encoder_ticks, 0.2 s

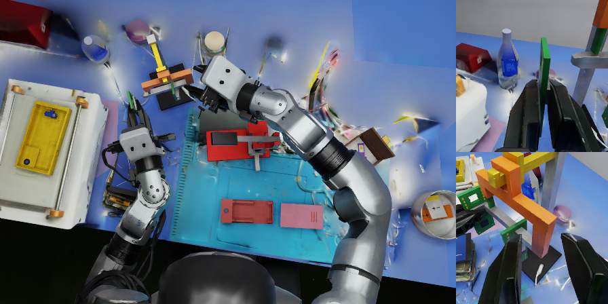R joints -80 -32 50 18 56 26 23, 381 72 196, 39 83 -39, 91 -43 0, 31. L joints -13 27 -19 -22 -26 11 47, 340 186 144, 95 30 -8, 30 -95 0, 7. Camera 159 8 873, 14 0 -99, 4 -100 1
1140,1681,2621,2251,2690,2348,2304,31,1897,2355,1833,1803,1756,2178,2580,7

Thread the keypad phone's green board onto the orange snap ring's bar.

1140,1696,2624,2268,2682,2342,2302,30,1897,2355,1833,1803,1756,2178,2580,0
